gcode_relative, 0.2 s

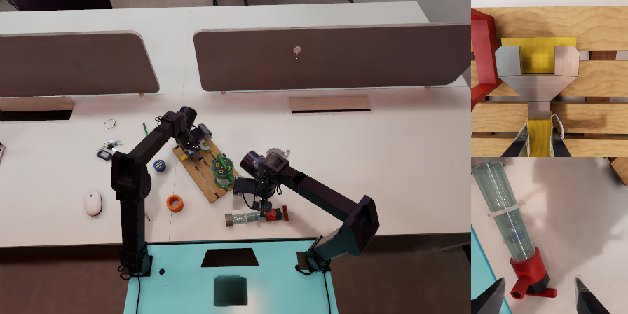R 190 -118 111, -2 3 -100, 98 -18 -2, 58. L 422 143 42, 9 -11 -99, -82 -57 -1, 18. Camera -112 -27 968, 48 0 -88, -3 -100 -1

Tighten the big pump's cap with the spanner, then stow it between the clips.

T1 G91 G1 X-12.7 Y1.1 Z-1.8 A-0.6 B-0.6 C4.8 S57.8
T2 G91 G1 X0.0 Y-0.6 Z-0.3 A0.0 B0.0 C0.0 S0.0
